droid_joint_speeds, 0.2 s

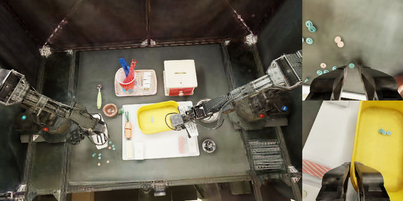R joints 10 -1 46 7 10 -11, -76 -91 51, -12 54 -83, 97 26 2, 5. L joints -21 -6 50 0 47 146, -82 238 21, 1 2 -100, 97 22 1, 20. Camera -289 27 976, 36 -2 -93, -6 -100 -1

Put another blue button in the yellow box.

[0.00, 0.00, 0.00, 0.00, 0.00, 0.00, 1.00, -0.02, 0.09, 0.01, 0.00, -0.09, -0.02, 0.66]
